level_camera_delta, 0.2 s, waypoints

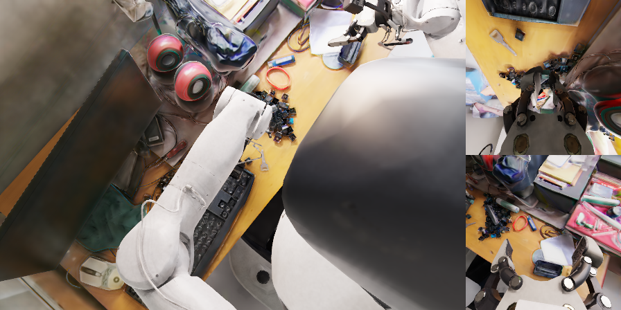R 245 841 468, -80 57 18, 21 -1 98, 120. L 21 934 208, 0 100 7, -91 -3 41, 13. Camera 1008, 0 99 15, 100 0 0

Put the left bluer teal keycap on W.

L478455474500500511494
